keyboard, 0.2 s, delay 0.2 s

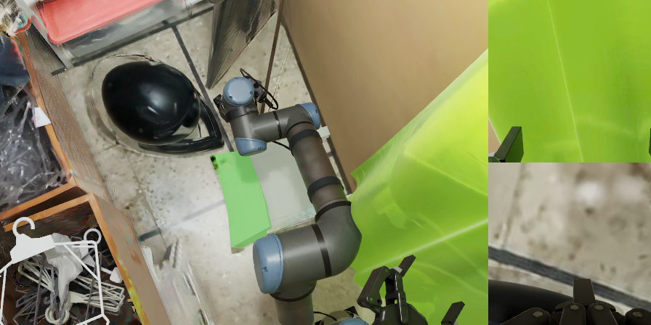R -46 1735 525, -10 99 7, 67 12 -73, 0. L 268 866 27, 61 33 72, 72 15 -67, 88. Camera 1808, 0 98 22, 100 0 0

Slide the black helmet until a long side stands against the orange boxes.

R> a1 f12 x1
